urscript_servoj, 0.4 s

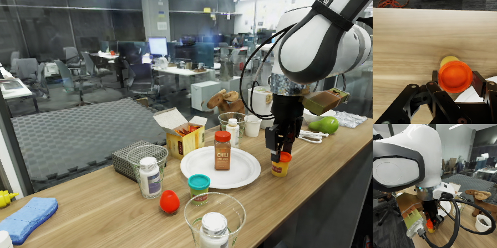R joints -9 14 -6 -136 1 150 -9, 489 -131 58, -1 0 -100, 13 99 -1, 50. Camera 298 433 368, 64 -68 -37, -74 -67 -4
servoj([-0.1531, 0.2448, -0.1062, -2.3771, 0.0219, 2.6247, -0.1545])
rq_move(103)

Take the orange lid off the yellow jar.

servoj([-0.1205, 0.1566, -0.1064, -2.4069, -0.0110, 2.5670, -0.1059])
rq_move(224)
